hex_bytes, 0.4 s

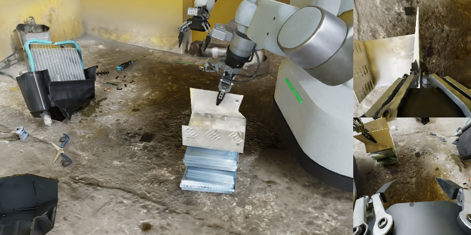R 55 442 1220, -27 79 -55, -90 0 45, 100. L 130 508 920, -24 96 15, 30 -8 95, 3. Camera 691, 0 52 85, 100 0 0

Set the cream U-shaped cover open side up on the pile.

8088107FC80080080001680B7FD8067FB8087ED9B8
